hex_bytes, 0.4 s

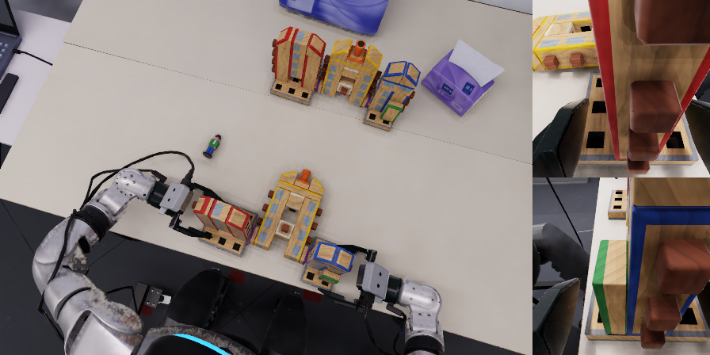R 124 810 58, -89 31 33, 34 0 94, 82. L -104 805 156, 88 34 -34, -37 1 -93, 67. Camera 857, 0 96 29, 100 0 0

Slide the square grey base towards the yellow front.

8008017D87B080181B00A8047FD7D18427F87E72E5
